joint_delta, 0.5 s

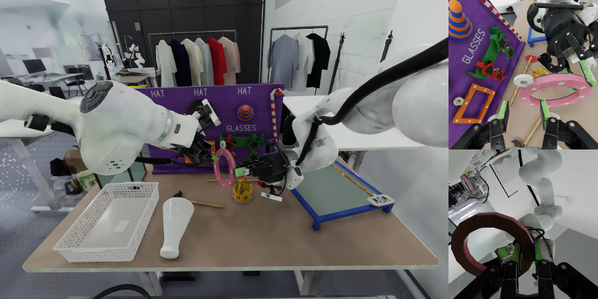R joints 27 21 -15 -120 87 67 61, 398 -35 226, -48 86 18, -80 -51 32, 18. L joints -58 -20 23 -146 29 176 15, 456 40 258, 57 -50 -66, -82 -39 -42, 46. Camera -74 -17 558, 88 2 -48, 1 -100 -4

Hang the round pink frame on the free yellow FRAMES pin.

R500500500500500499500482 L489538511515491526503501
